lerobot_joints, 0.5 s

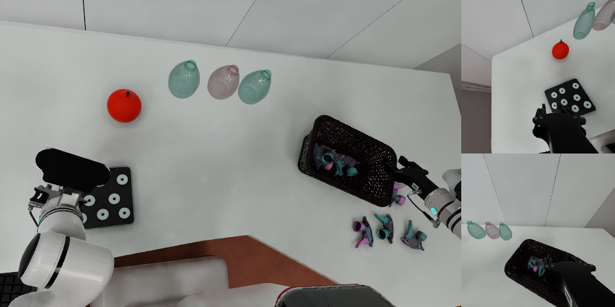R joints 58 36 -61 112 114 67 183, 304 -480 220, 75 -5 -66, 0 -100 7, 44. L joints 2 -111 -75 -131 -9 102 176, 274 290 132, 39 12 -91, -28 -93 -24, 34. Camera 158 207 861, 24 -35 -91, -10 -94 34
{"right_j1.pos": 58.2, "right_j2.pos": 36.5, "right_j3.pos": -61.4, "right_j4.pos": 112.1, "right_j5.pos": 114.2, "right_j6.pos": 67.1, "right_j7.pos": 182.7, "right_grip.pos": 70, "left_j1.pos": 1.7, "left_j2.pos": -111.1, "left_j3.pos": -74.7, "left_j4.pos": -130.8, "left_j5.pos": -9.1, "left_j6.pos": 101.9, "left_j7.pos": 175.5, "left_grip.pos": 54}

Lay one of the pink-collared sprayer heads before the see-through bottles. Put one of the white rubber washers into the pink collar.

{"right_j1.pos": 79.8, "right_j2.pos": 40.4, "right_j3.pos": -84.1, "right_j4.pos": 81.4, "right_j5.pos": 65.3, "right_j6.pos": 48.1, "right_j7.pos": 232.4, "right_grip.pos": 70, "left_j1.pos": -21.7, "left_j2.pos": -109.2, "left_j3.pos": -80.4, "left_j4.pos": -109.1, "left_j5.pos": -32.4, "left_j6.pos": 115.1, "left_j7.pos": 180.2, "left_grip.pos": 53}
